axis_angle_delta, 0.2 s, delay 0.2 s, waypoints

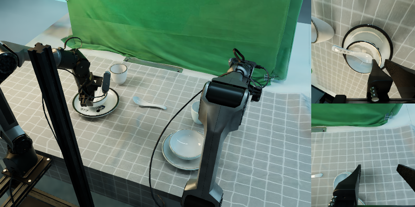R 459 -304 132, 53 -1 -85, -2 -100 0, 99. L 290 214 73, 22 8 -97, -92 -32 -24, 28. Camera -417 -340 838, 69 28 -67, 37 -93 0

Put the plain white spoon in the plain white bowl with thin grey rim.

right rotation: -0.60 -0.21 -0.77 0.2; gripper: 9.9
left position: 5.7 -8.3 1.7; rotation: -0.80 0.30 -0.52 13.4; gripper: 2.8
